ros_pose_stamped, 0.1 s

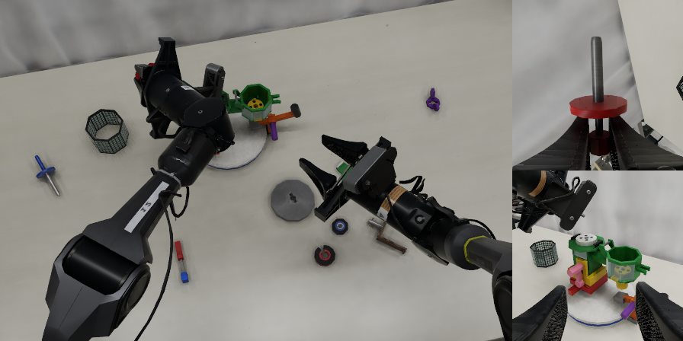R 375 -140 185, 75 64 -16, 65 -76 0, 47. L 559 124 186, 76 48 -44, -59 24 -77, 14. Camera -6 9 986, 42 -5 -91, -13 -99 0
right_pose: {position: {x: 0.3754, y: -0.1398, z: 0.1853}, orientation: {x: -0.716, y: -0.263, z: -0.607, w: 0.223}}
right_gripper: {position: 0.0471}
left_pose: {position: {x: 0.5587, y: 0.1244, z: 0.1862}, orientation: {x: -0.604, y: 0.594, z: -0.122, w: 0.517}}
left_gripper: {position: 0.0142}

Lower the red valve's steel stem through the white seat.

right_pose: {position: {x: 0.3754, y: -0.1398, z: 0.1852}, orientation: {x: -0.716, y: -0.263, z: -0.607, w: 0.223}}
right_gripper: {position: 0.0474}
left_pose: {position: {x: 0.5508, y: 0.0880, z: 0.2147}, orientation: {x: -0.433, y: 0.686, z: -0.058, w: 0.582}}
left_gripper: {position: 0.0000}
